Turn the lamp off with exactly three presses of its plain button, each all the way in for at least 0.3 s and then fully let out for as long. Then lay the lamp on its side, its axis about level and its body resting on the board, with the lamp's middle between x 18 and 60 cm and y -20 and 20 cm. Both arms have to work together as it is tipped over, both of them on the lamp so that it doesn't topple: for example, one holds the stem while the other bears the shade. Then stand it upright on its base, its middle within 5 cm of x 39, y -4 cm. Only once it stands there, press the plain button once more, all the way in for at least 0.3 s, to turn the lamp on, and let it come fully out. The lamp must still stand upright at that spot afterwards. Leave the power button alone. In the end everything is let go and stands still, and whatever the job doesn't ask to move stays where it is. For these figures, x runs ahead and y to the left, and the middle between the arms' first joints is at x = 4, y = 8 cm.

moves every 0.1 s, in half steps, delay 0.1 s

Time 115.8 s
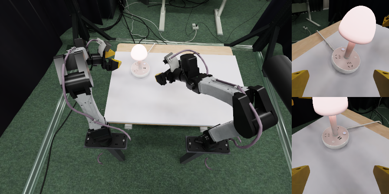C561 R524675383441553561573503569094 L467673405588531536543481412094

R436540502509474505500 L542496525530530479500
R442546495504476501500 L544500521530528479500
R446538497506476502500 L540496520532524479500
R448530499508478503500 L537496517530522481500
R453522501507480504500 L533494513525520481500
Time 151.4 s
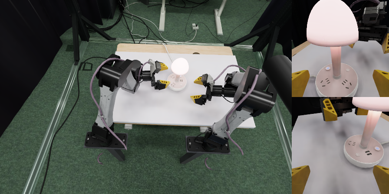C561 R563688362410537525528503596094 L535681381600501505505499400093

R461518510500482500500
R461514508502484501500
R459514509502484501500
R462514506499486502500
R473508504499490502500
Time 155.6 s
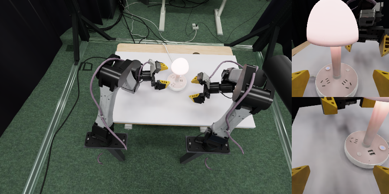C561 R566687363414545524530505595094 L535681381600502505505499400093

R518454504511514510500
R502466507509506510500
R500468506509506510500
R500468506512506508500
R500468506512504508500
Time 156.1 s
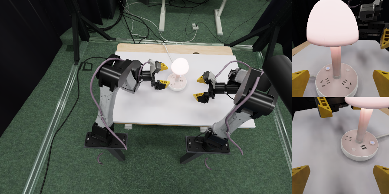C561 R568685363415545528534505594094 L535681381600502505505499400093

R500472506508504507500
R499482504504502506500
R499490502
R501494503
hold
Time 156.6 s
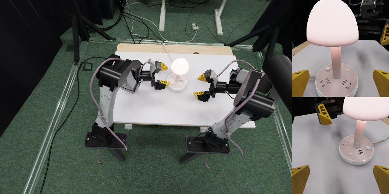C561 R568682364414541531535503594094 L535681381600502505505499400093

hold
hold
hold
hold
hold
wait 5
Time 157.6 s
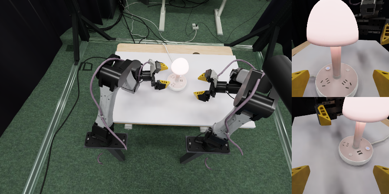C561 R568681364414541531535503594094 L535681381600502505505499400093

hold
hold
hold
hold
hold
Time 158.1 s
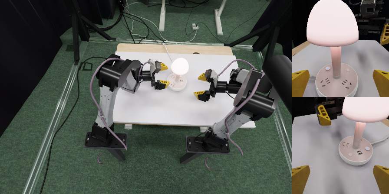C561 R568681364414541531535503594094 L535681381600502505505499400093

done
